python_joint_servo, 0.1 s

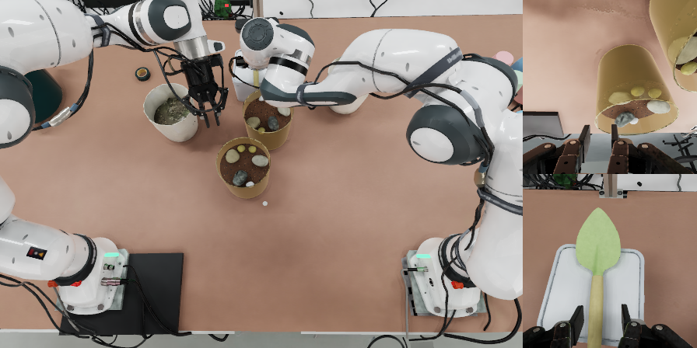R joints 38 41 9 -81 -40 139 68, 611 19 177, 50 2 -87, 5 -100 1, 45. L joints -14 25 -20 -100 -22 93 -35, 371 149 225, -65 -18 -74, 17 -98 8, 27. Camera -90 -18 1016, 35 3 -94, 0 -100 -3
right.servo_j([0.663, 0.715, 0.161, -1.420, -0.696, 2.428, 1.191])
right.gripper.move(0.045)
left.servo_j([-0.248, 0.436, -0.355, -1.739, -0.384, 1.630, -0.614])
left.gripper.move(0.027)

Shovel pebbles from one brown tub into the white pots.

right.servo_j([0.683, 0.743, 0.142, -1.367, -0.720, 2.419, 1.210])
right.gripper.move(0.044)
left.servo_j([-0.248, 0.425, -0.355, -1.746, -0.387, 1.632, -0.618])
